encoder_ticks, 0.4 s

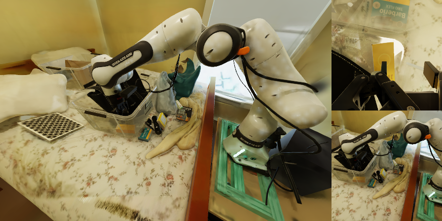R joints 9 52 5 -72 3 106 -11, 650 168 141, -31 5 -95, -34 93 16, 58. Camera 260 490 596, 30 -72 -63, -90 -44 7
2145,2641,2105,1225,2086,3254,1927,58

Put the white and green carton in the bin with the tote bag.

2138,2344,2097,973,2082,3299,1948,59
